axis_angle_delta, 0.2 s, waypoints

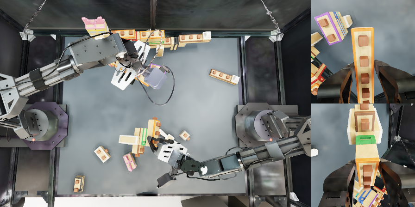R -49 -2 161, 34 69 -64, 17 62 76, 31. L 178 61 224, -1 -11 -99, -86 51 -5, 31. Camera 0 0 850, 11 -2 -99, 0 -100 2

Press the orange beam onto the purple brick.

right position: 0.0 0.0 0.0; rotation: 0.32 0.32 0.89 0.1; gripper: 0.0
left position: 1.1 -2.5 1.8; rotation: -0.29 0.23 0.93 9.0; gripper: 0.0
